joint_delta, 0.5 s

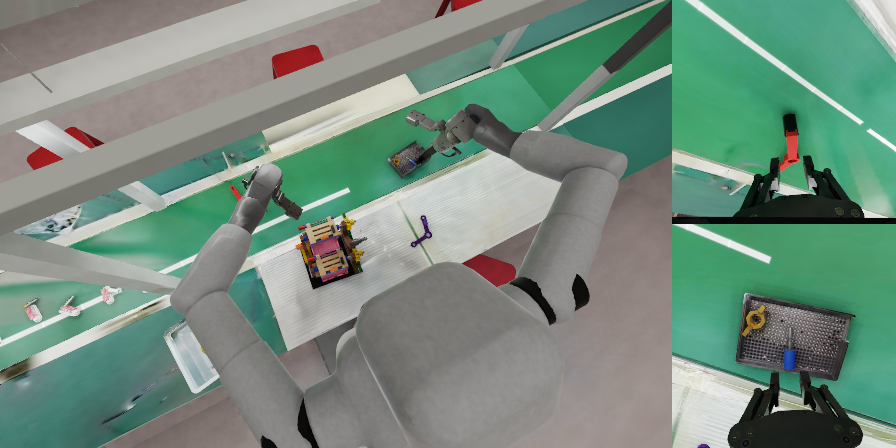R joints 80 61 -111 -72 79 44 15, 472 -418 66, 23 10 -97, 37 -93 -1, 23. L joints -77 18 104 -57 21 2 -67, 570 165 72, 26 21 -94, -66 75 -1, 27. Camera 129 95 1014, 26 -13 -96, -45 -89 0

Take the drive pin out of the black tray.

R449465521540580489422499 L500500500500500500500501
